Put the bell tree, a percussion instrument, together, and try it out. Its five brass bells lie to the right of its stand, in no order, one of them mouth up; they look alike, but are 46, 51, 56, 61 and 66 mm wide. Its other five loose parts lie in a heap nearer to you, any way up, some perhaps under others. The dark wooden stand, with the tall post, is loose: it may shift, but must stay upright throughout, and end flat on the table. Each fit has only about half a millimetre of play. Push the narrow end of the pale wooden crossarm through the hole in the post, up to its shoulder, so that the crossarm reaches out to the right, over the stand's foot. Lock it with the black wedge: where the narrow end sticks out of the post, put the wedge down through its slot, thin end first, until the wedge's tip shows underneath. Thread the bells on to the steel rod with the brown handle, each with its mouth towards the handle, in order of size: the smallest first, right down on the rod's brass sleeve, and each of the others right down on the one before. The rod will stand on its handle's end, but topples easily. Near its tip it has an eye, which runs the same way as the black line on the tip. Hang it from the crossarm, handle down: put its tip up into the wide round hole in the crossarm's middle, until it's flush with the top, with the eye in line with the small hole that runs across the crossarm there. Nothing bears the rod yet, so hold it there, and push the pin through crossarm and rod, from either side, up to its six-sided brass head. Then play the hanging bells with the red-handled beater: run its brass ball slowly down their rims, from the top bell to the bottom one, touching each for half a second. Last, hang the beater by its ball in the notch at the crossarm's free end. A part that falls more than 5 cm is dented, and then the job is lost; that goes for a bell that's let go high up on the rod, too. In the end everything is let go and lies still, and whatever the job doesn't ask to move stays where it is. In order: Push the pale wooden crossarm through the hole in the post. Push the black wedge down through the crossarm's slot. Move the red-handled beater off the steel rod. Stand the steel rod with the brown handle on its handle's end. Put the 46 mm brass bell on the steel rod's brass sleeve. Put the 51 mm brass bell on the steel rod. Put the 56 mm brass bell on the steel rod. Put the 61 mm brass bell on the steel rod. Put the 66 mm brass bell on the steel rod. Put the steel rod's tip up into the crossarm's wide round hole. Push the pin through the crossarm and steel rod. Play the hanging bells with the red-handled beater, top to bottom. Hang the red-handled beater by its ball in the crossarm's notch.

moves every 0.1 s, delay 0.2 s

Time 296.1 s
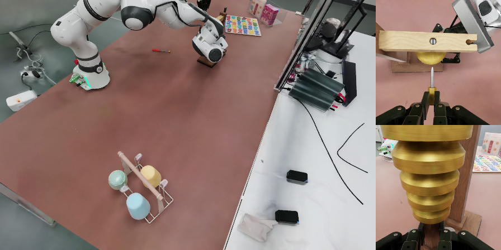C553 R549693559508542590600497493023e450595473 L531650567508597476444485419013e532555700

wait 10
L501500500
L502500499499501500490
L503500498
L505500497
L506500495
L507500494
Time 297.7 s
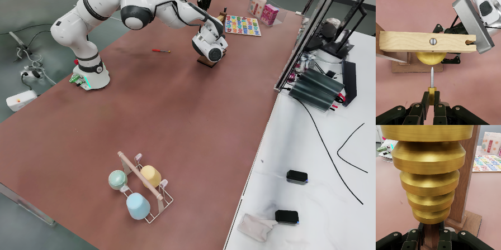C553 R548693559508542590600498492023e450595474 L531649567508597476444484419013e532555700

L509500493
L509499492
L509499491
L508498490
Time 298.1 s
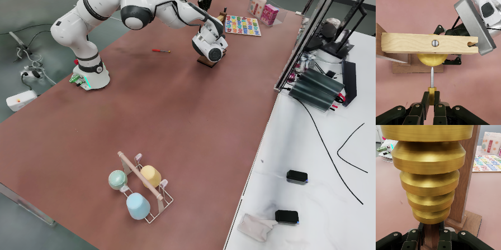C553 R548693559508542590600498492023e450595474 L533650568508597476445484418013e533555700

L507498489
L506499489
L505499489
L504499490499503500490
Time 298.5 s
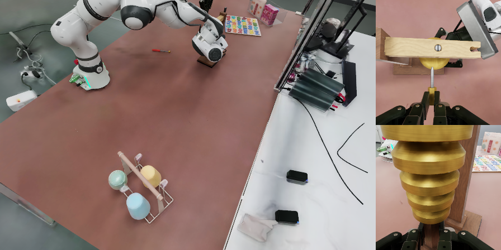C553 R548693559508542590600498492023e450595474 L534650567508597476446484418013e533555699

L504499490499503500490
L504499491500503500490
L504499491500503500490
L504500491500503500490
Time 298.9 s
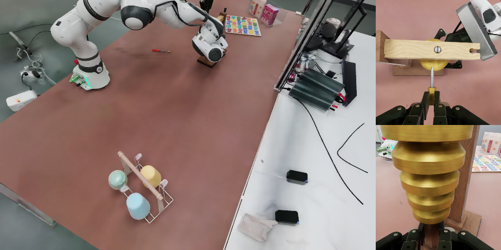C553 R549694559508542590600498492023e450595474 L535650567508597476446484418013e533556699

L503500492500503500490
L502500493500503500490
L501500496
hold
